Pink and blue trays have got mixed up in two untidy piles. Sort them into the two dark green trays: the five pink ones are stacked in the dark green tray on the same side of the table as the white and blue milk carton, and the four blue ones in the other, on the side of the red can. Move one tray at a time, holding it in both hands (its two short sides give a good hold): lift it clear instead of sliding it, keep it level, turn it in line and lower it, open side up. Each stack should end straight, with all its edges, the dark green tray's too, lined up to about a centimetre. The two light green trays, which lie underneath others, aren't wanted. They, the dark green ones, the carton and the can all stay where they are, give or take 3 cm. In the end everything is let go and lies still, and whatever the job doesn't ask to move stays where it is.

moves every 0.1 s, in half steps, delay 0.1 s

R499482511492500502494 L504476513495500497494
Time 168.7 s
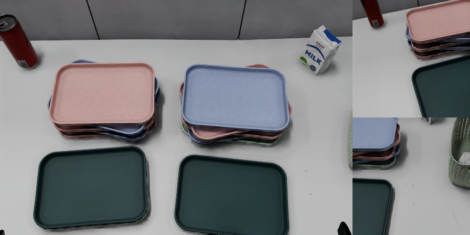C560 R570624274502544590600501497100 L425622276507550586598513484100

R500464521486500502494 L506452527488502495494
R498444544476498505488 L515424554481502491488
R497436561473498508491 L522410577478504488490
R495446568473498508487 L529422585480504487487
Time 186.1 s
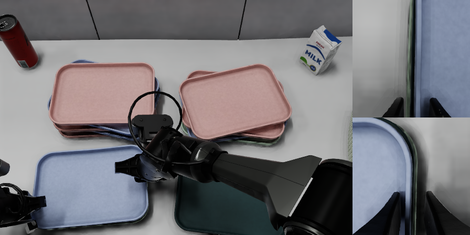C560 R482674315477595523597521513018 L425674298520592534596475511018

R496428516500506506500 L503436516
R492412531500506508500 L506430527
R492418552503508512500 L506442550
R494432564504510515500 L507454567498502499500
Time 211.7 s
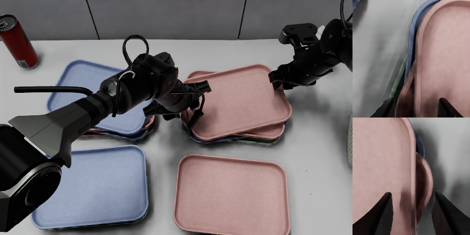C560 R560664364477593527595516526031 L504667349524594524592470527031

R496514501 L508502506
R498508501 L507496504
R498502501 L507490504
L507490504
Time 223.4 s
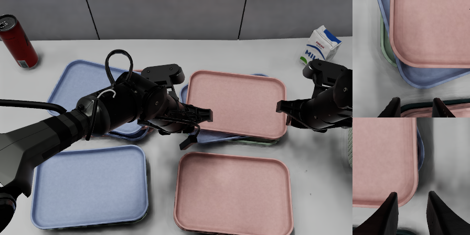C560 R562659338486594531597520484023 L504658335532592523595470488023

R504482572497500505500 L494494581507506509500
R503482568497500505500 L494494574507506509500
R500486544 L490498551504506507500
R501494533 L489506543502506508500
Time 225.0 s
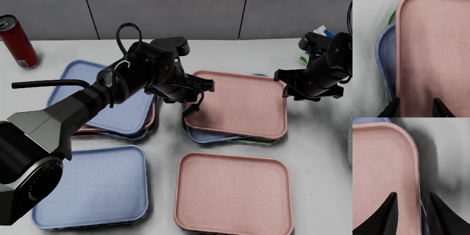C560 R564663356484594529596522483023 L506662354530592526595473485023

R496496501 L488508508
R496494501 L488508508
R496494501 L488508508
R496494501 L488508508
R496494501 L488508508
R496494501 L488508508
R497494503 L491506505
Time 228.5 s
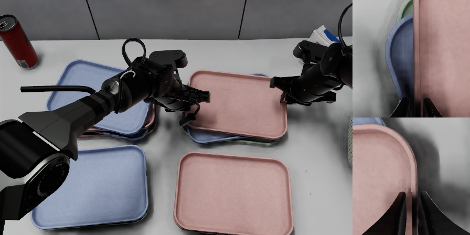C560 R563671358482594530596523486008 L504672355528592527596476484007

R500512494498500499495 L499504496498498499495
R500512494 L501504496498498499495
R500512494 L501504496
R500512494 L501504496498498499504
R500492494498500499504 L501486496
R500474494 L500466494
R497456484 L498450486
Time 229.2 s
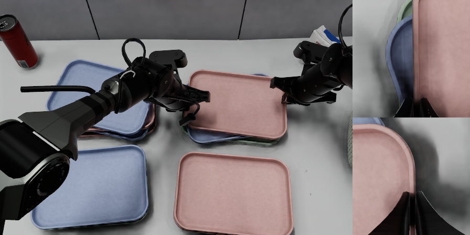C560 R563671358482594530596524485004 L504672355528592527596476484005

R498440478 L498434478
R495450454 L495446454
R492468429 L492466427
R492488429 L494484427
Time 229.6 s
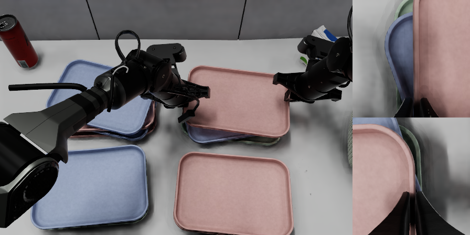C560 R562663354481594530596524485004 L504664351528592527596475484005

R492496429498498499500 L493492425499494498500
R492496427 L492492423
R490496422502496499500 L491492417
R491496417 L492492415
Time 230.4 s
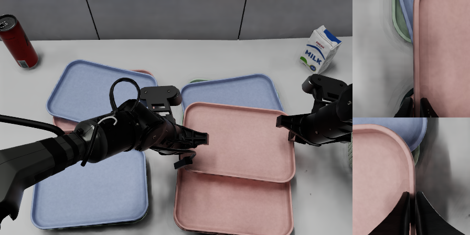C560 R560662328481594528596523487004 L501663324527592527596476487005

R488498416500496500500 L488496414499496498500
R492498442 L492496442
R492500450 L492496450
R493500454 L492498452
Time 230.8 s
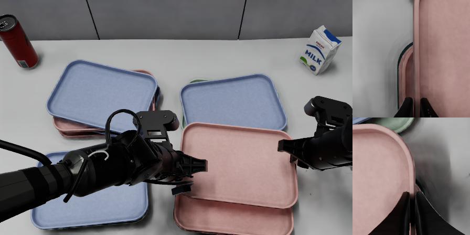C560 R559662316481594528596523488004 L500662312527592527596476488005

R492500450 L492498450
R494500456 L493498454
R494500464 L493498462
R494500473 L494498473
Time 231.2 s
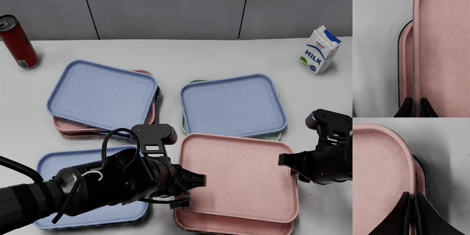C560 R558661309480594528596524488004 L499662304527592528596476488005

R496506478 L496502478
R496508480 L496508480
R497512482 L497510482
R497514482 L497510482
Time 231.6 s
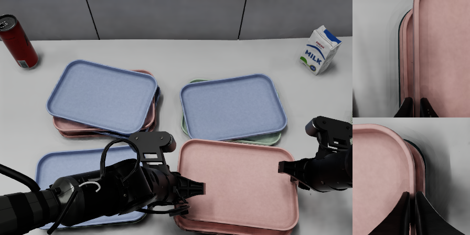C560 R557662307480594528596524488004 L499663302527592528596476488005

R497514482 L497512482
R498510486 L496508485
R499506488 L497504490
R498504492 L498502492
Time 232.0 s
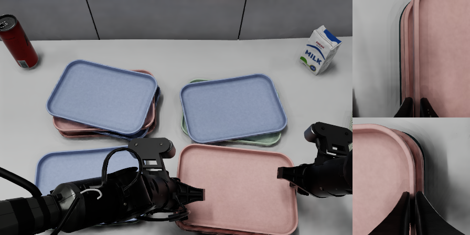C560 R557664305481594529596523488004 L498665300527592528596476488005

R498504492 L498500494
R498502494 L498500494
R498502494 L498500494
R498502494 L498500494
R498502494 L498500494
R498502494 L498500494
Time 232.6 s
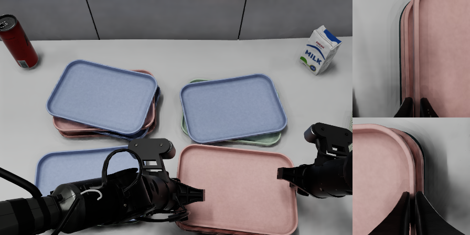C560 R557664305481594529597523488004 L498665300527592528596476488005

R498502494 L497498497
R499502496 L498498499
hold
hold
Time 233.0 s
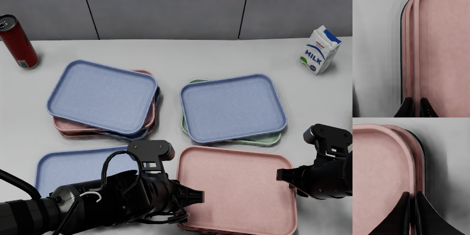C560 R557664304481594528597523489004 L498665299527592528596476489005

R502514501 L501512502500496500500
R504526505499498498500 L501526504
R504530505 L501530504
R503530503 L501530504
R502520499498500501515 L501520502498498501514
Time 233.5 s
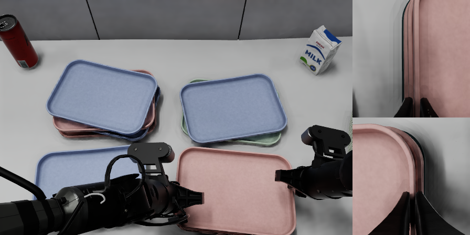C560 R557667305481594529597523489004 L498668300527592529596475489005

R502514499498500501515 L501512502498498501514
R502508499498500501510 L499508502498500501510
R502506501 L499508502
R502506501 L499508502
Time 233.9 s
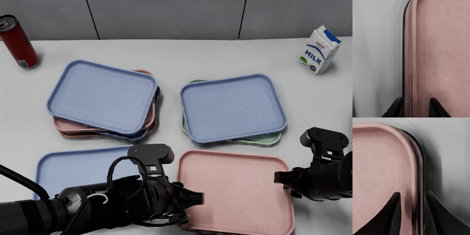C560 R557668305480594529597523490018 L498668300527592529596475491018

R502506501 L498508501
R502486499 L500488500
R502464499 L500466500
R493446506 L490450507
R487438512 L482440516
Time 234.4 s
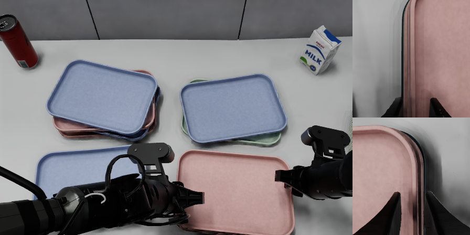C560 R557665305480594529597524489018 L498666299527592528596475490018

R466454526 L461458532
R447468538500502500500 L444476545501504504500
R445482539 L442488546
R443490541499504502500 L439494547499506504500
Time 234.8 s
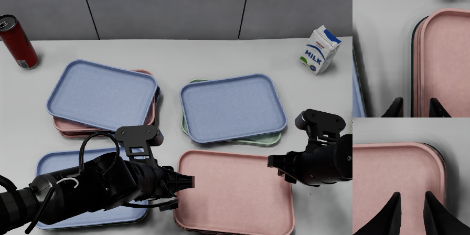C560 R551658310480594529596524489018 L493659305527592529596474490018

R440492544 L435498548499506502500
R435492548499504504500 L430498552499508502500
R456494536 L449500533499506502500
R456494534501506502500 L451498533499508502500
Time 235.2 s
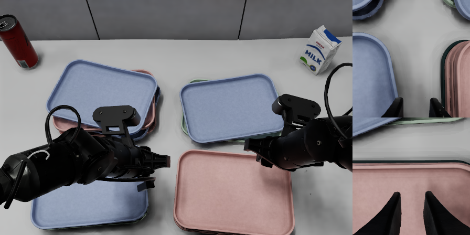C560 R541657316479593529596526487018 L482658314528592529596475489018

R448492538501504502500 L448498538497508503500
R437490547501506504500 L437496547497508503500
R454492534 L456496536498508501500
R455494532 L457496539498508501500
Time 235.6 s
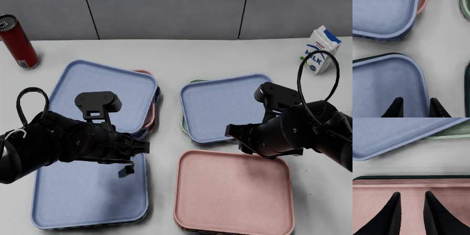C560 R533656323477593530595528484018 L473657321528592528596475487018

R450494535501504502500 L452498543498510501500
R437492543501506502500 L440498553498510501500
R456494529 L457500537498508501500
R454494530499504502505 L457500537498508501500
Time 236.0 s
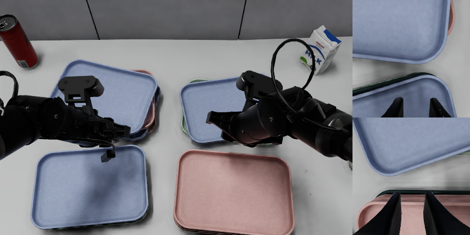C560 R524655329476592532594530482018 L465656328529592528596475484018

R449494533499504502505 L452500543496508501500
R437492543499504502500 L442498552496510501500
R456494529 L457500537496508501500
R456494529498504501500 L459500537498510499505
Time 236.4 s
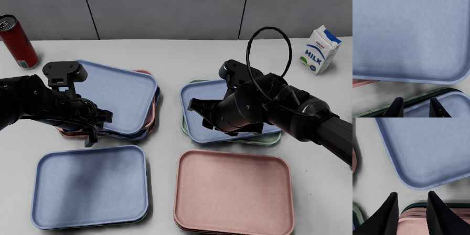C560 R516655335475591532592533480022 L456655336529592528595476482018

R451494533500504500500 L454500542498510499505
R437492541501506502500 L442498552498510499500
R456494529 L457500537498508499500
R456494529500504500500 L459500537496508499500
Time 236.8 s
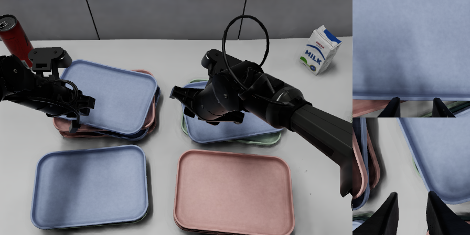C560 R507654340474591534591535477022 L448654343529592527595476479023

R450494535500504500500 L453500540496508499500
R437492543501504502500 L442498550498510499500
R434490546 L434496554498508499500
R434490544498504501500 L436496554498508499500
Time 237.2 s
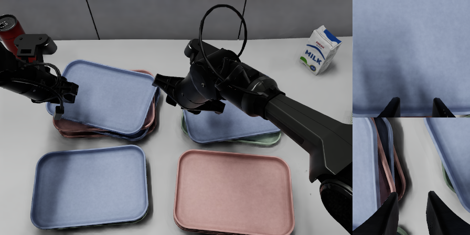C560 R498653347473590535590537475022 L439653351530592526594476476023

R441490540 L443498548498508499500
R460494528 L459500532497506497500
R469500523 L467508524497506497500
R473506520 L473512522497506497500
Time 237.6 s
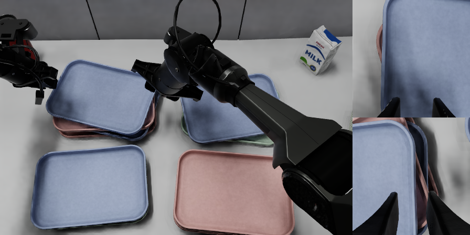C560 R489652354472590535589538474022 L429652358530592526594476475023

R473508520501500498500 L475514522497506497500
R482506511 L483510513
R491510507 L491514507
R497512503 L499518502
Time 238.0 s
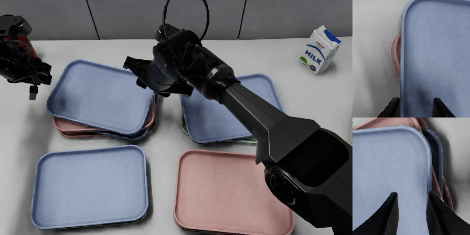C560 R485654357472590535589537474022 L425654362530592525594477475023

R499514502 L502522501
R499514502 L502524501
R497516503 L502526499
R497518503 L500528500
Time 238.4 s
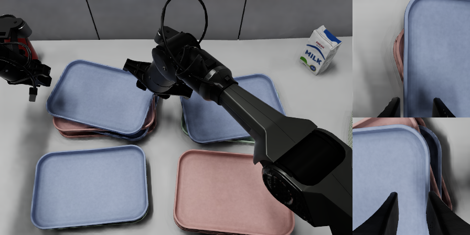C560 R484656357473590534589537474022 L425656362531592524593476474023

R497518503 L501524502
R499512502 L501518502
R499506502 L501514502
L502510499
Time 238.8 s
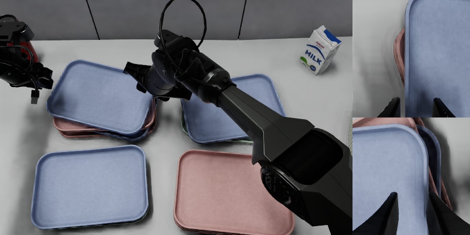C560 R484658357473590534589537474022 L425658362531592524593476474023

L502510499
L502510499
L501508502
L501508502
L501508502
L501506502
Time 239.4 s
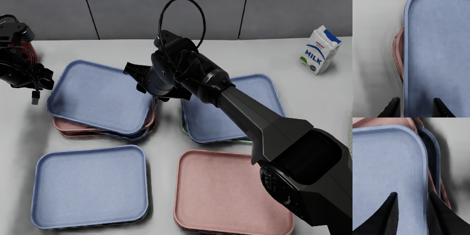C560 R484659357474590535589536474022 L426659362531592523593475473023

L501504502
L501504502
L501504502
L501504502
L501504502
L501504502
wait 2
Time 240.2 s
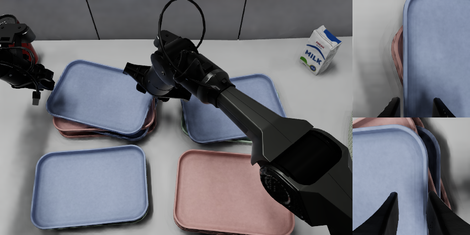C560 R484659357474590535589536474022 L426659362532592523593475473023

hold
hold
hold
R499516502 L499516504
R499534504 L500534506501498502500
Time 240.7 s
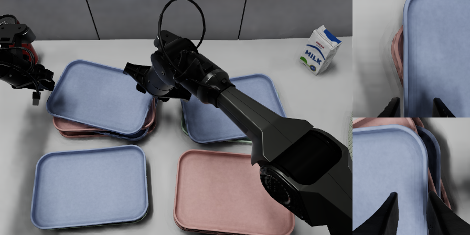C560 R484659357474590535589536474022 L426660362532592523593474473023

R499548504 L497544505
R502554499 L499548502
R504544499 L499540498
R503532497 L499532498
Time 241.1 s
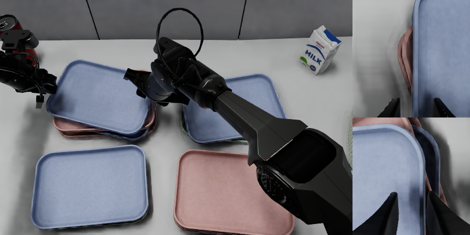C560 R483665358473590535589537474022 L425665363531592524593475474023

R504518499498500499494 L501518496500500500494
R504510499498500499494 L501512496500500500494
R504506499498500499489 L501506496500500500489
R504504499498500501491 L501504496498500501490
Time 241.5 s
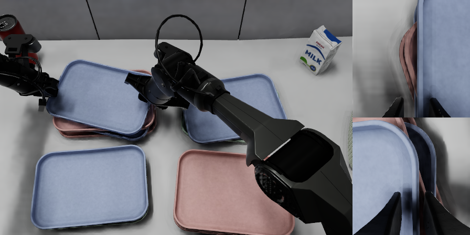C560 R483668358473590535589537474015 L425668363531592524593475473016

R504504499498500501493 L501504496498500499492
R504502499498500499495 L500504494498500499495
R503502497498500499495 L500504494498500501495
R503504497498500499495 L500504494498500501495
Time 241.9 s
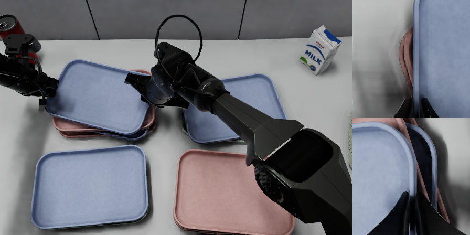C560 R483668358473590535589537474005 L425668363531592525593475473005

R505504496 L501504496
R505504496 L500504494498498501504
R505484496498500499504 L500486494
R505466496 L500468494
R505450488 L500452485
R505438482 L498438478
R504448463500494500500 L497450453500494500500
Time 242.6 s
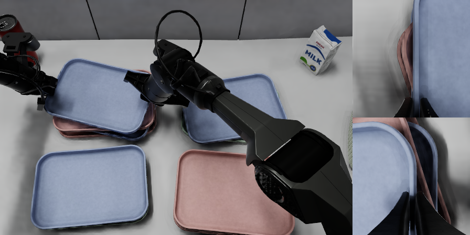C560 R483665357474590534590536474005 L425665362531592524593475473005

R503464447500490500500 L498468428500490500500
R502484448500492500500 L498488428498490501500
R501492452501488502500 L497496426498488501500
R499490454501486502500 L497496424500486500500
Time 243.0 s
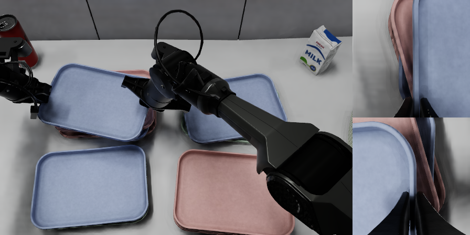C560 R484661349473591533591535477005 L425660353530592525594475477005

R499488452502484501500 L497498416500482500500
R498488451503482503500 L496498414500482500500
R498488451503482503500 L497498411500480500500
R497488453503482503500 L498498413502480499500
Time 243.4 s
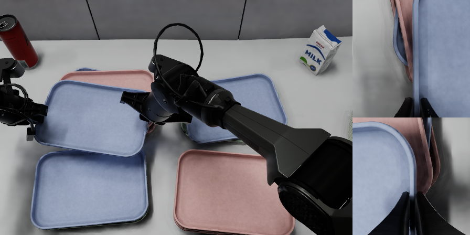C560 R483661341471591530593535485004 L425660339528592527596475485005

R497488453503480503500 L497500411502480499500
R496488451501480504500 L499500411500480500500
R496490451501482504500 L500500413500480500500
R496488449501482504500 L500500413500482500500
